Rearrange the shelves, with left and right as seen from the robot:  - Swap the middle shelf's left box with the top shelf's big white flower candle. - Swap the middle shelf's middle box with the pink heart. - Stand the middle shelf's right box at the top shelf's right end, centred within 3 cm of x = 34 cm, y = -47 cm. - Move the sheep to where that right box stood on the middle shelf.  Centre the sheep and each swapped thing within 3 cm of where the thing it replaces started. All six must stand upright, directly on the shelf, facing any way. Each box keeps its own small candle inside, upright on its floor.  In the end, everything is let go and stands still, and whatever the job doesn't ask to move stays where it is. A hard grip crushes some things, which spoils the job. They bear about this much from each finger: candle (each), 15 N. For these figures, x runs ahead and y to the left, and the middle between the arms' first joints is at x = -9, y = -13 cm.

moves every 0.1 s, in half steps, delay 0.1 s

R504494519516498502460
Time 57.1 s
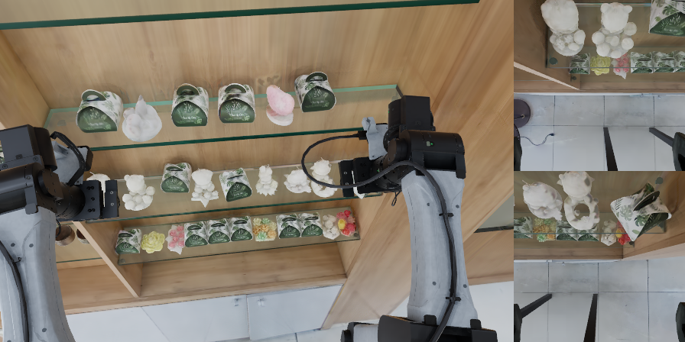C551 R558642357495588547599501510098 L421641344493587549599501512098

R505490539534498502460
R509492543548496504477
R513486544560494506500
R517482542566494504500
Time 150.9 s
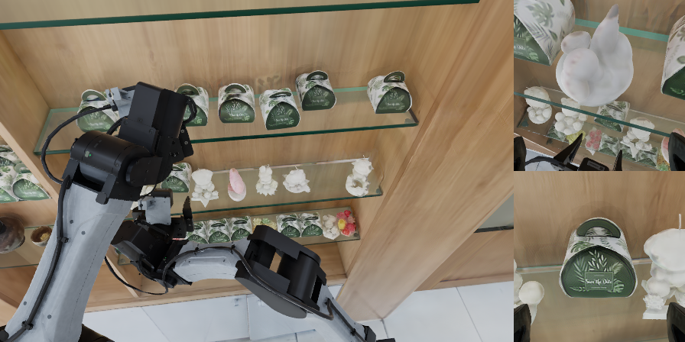C551 R448676372501519598600500499086 L451614361468558575592500538092

R501506506499500494500 L502508502
R502506502 L502506502
R502504498 L502504502
hold
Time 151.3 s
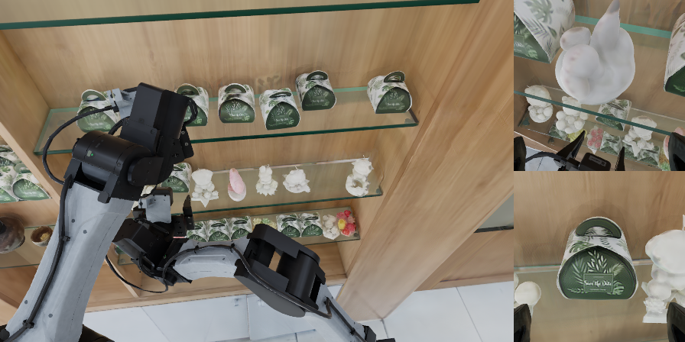C551 R448676373501520598600498499086 L451615361468558575592501538092

hold
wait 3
R498502516500498502500 L500500518502500498500
R494504533 L496498532505500495500
R494510550 L490500547507500495500
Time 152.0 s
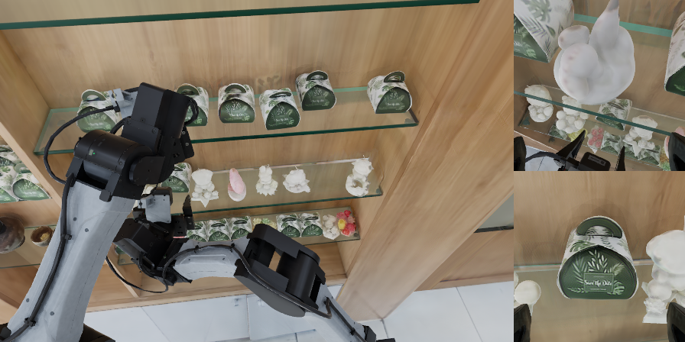C551 R448677374501521598600497499086 L450616363467559574592501539092

R493512558 L487504557507502495500
R492506549501498506500 L487506557504504497500
R489496539503498506500 L489510555504504499500
R487488525503498508500 L497508542504506499500
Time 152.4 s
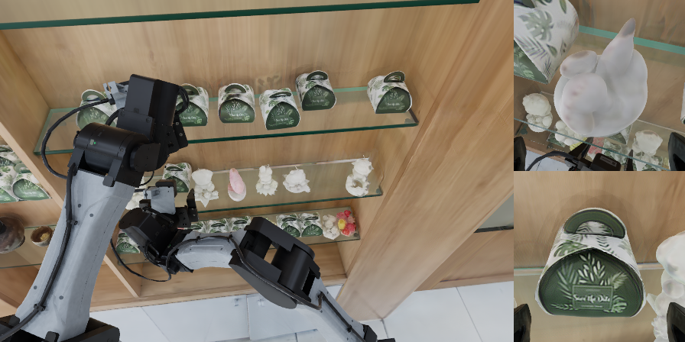C551 R450681382503522597600495499086 L446618370466558574591500541092

R487486521503498508500 L500506534504506499500
R489490521503498508500 L498502530504506499500
R493492521503498506500 L496502530
R493494521503498506500 L496506528
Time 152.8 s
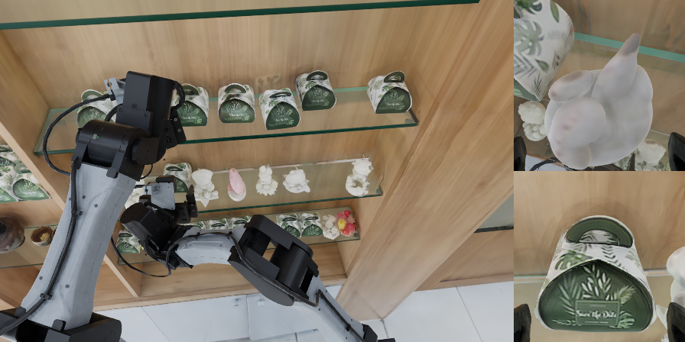C551 R449681384502522598600495499086 L445619374467558575592501540092

R493494521503500506495 L497506526502502498500
R493492521503500506495 L497506524
R493492523503500506500 L495506524500502500500
R495494522503500506500 L495502520
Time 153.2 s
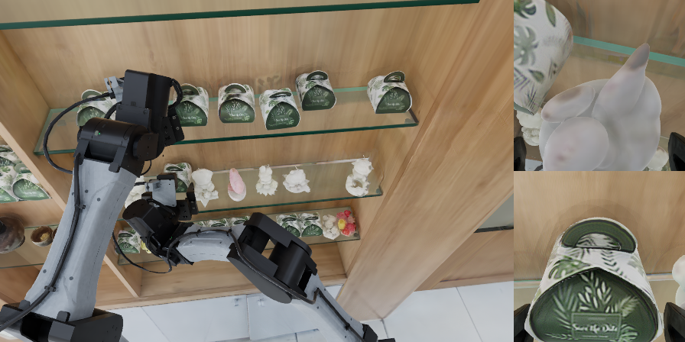C551 R449681387502522598600495499082 L444621377466559574591501540092

R494494515503500506500 L498500514
R495496511503500506500 L503494510
R493496507503500506500 L503490508504502497500
R493496507503500506500 L503490508504502497500
